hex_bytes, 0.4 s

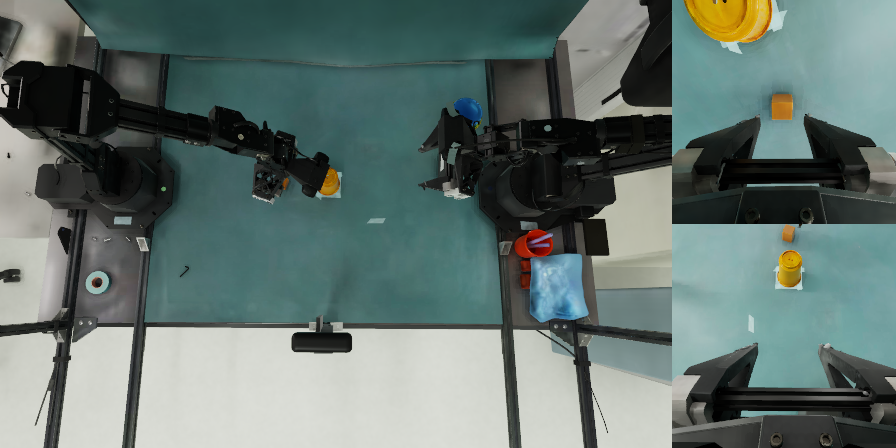R 184 768 260, -63 78 2, 3 -1 100, 66. L -130 888 276, 0 100 0, -34 0 -94, 47. Camera 941, 0 98 18, 100 0 0

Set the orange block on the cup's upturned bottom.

7A67F779580C8797E400B8397E18217D17B784B504
